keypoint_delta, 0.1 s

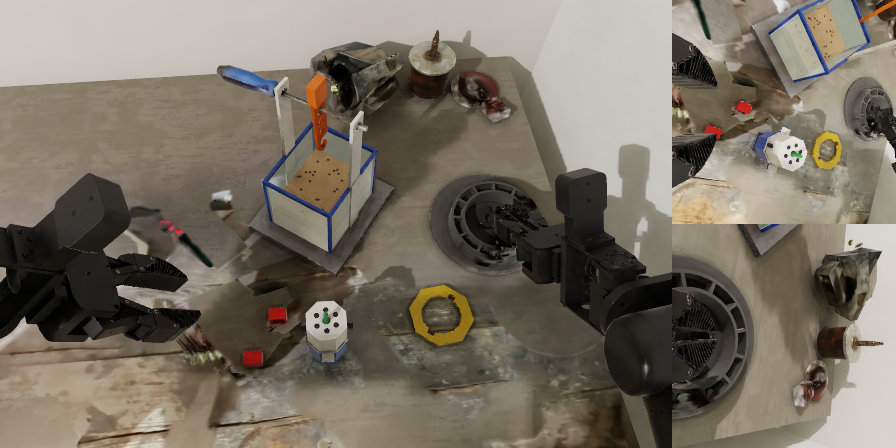R 258 706 427, -23 58 78, 96 0 28, 6. L -178 576 235, 52 82 25, 44 0 -90, 40. Camera 777, 0 86 50, 100 0 0

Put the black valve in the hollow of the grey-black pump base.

R501514498506502501495502498 L500500500
